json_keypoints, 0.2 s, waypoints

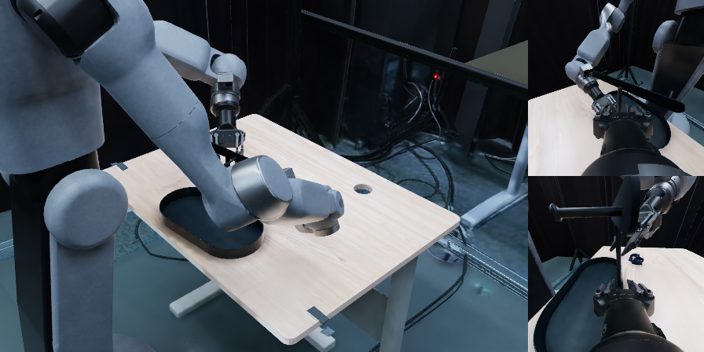R 394 5 21, -11 91 -41, 99 12 0, 38. L 388 2 118, -52 -67 -53, -79 61 1, 35. Camera -279 -893 816, 56 64 -53, 75 -66 0
{"right": {"points": [407.8, -103.5, 69.9, 365.7, 1.5, 20.7, 423.0, 8.7, 20.9]}, "left": {"points": [450.0, 82.9, 181.6, 365.9, 19.0, 118.4, 409.5, -14.3, 118.0]}}

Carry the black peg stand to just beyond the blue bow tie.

{"right": {"points": [406.6, -104.8, 66.7, 363.1, -0.2, 17.0, 422.4, 7.2, 16.7]}, "left": {"points": [449.5, 80.9, 183.4, 364.8, 17.5, 120.3, 409.6, -16.8, 119.8]}}
